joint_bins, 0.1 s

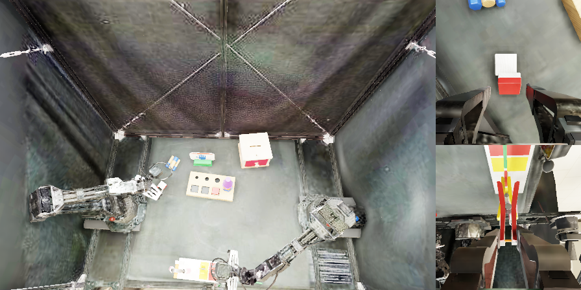R joints 38 17 10 -63 35 88, -248 22 155, 3 79 -62, -100 7 3, 19. L joints 26 -37 71 13 40 -40, 103 326 57, 25 -19 -95, -56 -83 1, 47. Camera -231 -4 1239, 44 2 -90, 3 -100 -1

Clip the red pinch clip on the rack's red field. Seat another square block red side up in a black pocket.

128 129 128 127 128 130 0 128 128 128 128 128 128 228
